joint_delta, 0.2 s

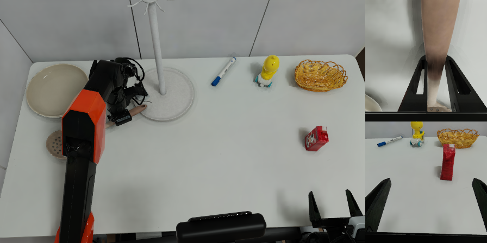R joints -1 0 -1 2 3 2, 117 -327 118, 100 2 -1, 2 -100 -4, 90. L joints -16 143 -127 78 3 49, 399 245 21, -4 9 -99, -89 -46 -1, 19. Camera -18 58 854, 44 -2 -90, -3 -100 1

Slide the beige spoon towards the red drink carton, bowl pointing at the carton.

L511476553473490415486
